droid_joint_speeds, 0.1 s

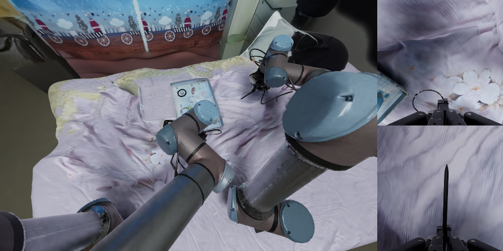R joints 63 -66 100 -129 -94 43, 605 -458 112, 5 -11 -99, 94 35 1, 6. L joints 32 -84 118 -107 -73 -100, 390 58 137, 11 38 -92, -66 72 22, 1. Camera 163 37 785, 40 -9 -91, -21 -98 0

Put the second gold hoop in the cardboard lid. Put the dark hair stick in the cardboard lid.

[0.00, 0.00, 0.01, -0.01, 0.00, 0.00, 1.00, 0.20, 0.24, -0.23, -0.25, 0.07, 0.31, 1.00]
